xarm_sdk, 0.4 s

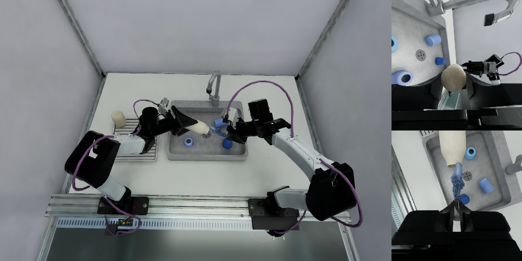R 262 -122 144, 26 71 -66, 95 -33 2, 11. L 308 31 166, 51 -84 -19, -6 -25 97, 52. Camera -169 15 931, 50 0 -86, 1 -100 1
right.set_servo_cartesian([261.6, -121.9, 144.4, 178.2, -49.0, 72.4])
right.set_gripper_position(105)
left.set_servo_cartesian([308.2, 30.9, 165.9, 101.1, -10.4, 29.1])
left.set_gripper_position(485)

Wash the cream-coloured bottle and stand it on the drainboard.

right.set_servo_cartesian([256.7, -123.4, 138.4, 179.3, -47.9, 72.0])
right.set_gripper_position(0)
left.set_servo_cartesian([307.9, 30.0, 169.3, 100.3, -10.8, 29.2])
left.set_gripper_position(97)
